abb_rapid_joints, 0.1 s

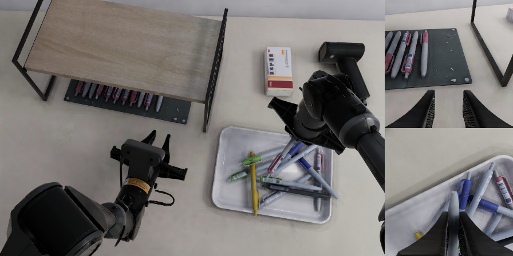R joints 16 114 -81 -4 58 53, 386 -207 100, 11 -2 -99, -56 -83 -5, 10. L joints -44 126 -37 -29 -62 2, 375 86 57, 90 -24 -37, -26 -97 -2, 26. Camera 81 0 877, 37 2 -93, 5 -100 0
T_ROB_R: MoveAbsJ [16.0,114.0,-80.9,-4.2,58.2,53.2], vmax, fine, tool0;
T_ROB_R: g_MoveTo 9.5;
T_ROB_L: MoveAbsJ [-43.5,126.3,-36.5,-29.2,-62.1,2.0], vmax, fine, tool0;
T_ROB_L: g_MoveTo 26.2;

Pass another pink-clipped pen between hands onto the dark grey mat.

T_ROB_R: MoveAbsJ [20.7,104.3,-69.7,2.7,54.2,58.5], vmax, fine, tool0;
T_ROB_R: g_MoveTo 0.0;
T_ROB_L: MoveAbsJ [-55.4,119.4,-30.0,-33.5,-62.9,1.6], vmax, fine, tool0;
T_ROB_L: g_MoveTo 27.2;
